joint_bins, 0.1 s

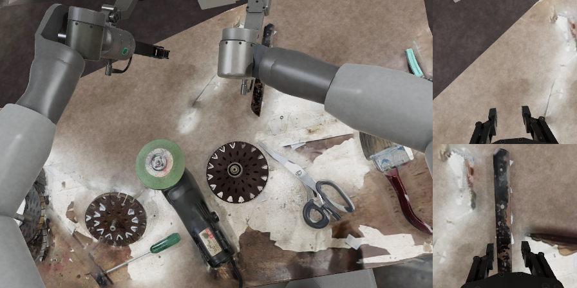R joints 65 6 -81 -57 135 17 -75, 552 -33 52, 32 -11 -94, -32 -95 0, 39. L joints -84 28 97 -54 -88 57 -4, 623 187 122, 33 -18 -93, -47 -88 0, 36. Camera 158 -47 850, 29 17 -94, -16 -96 -22

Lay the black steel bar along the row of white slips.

132 136 130 116 132 134 124 140 128 128 128 128 128 128 128 129
